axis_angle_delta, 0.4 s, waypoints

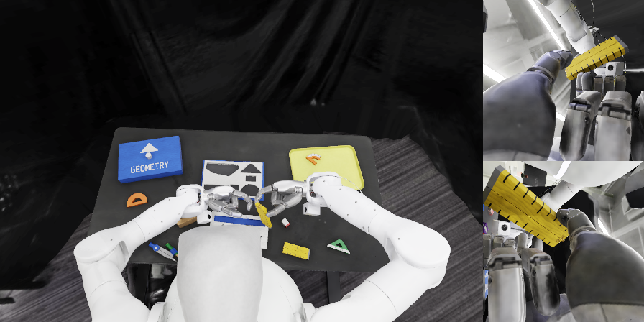R 330 -104 252, -71 69 -8, -64 -61 47, 38, tips -47 -73 200, -46 -121 200, -22 -77 99, -3 -78 93, 16 -85 82. L 335 -38 226, -70 -68 22, 62 -73 -29, 26, tips -47 75 197, -49 109 196, -28 75 100, -8 77 94, 9 86 86. Camera 78 -28 1154, 43 -1 -90, -1 -100 0

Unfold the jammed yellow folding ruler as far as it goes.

right position: 0.0 1.0 1.1; rotation: 0.75 0.67 0.01 4.7; gripper: 2.6; thumb: 0.0 0.0 0.0; index: 0.0 0.0 0.0
left position: -0.1 0.0 -0.1; rotation: 0.12 0.97 0.23 0.2; gripper: 2.7; ring: 0.0 0.0 0.0
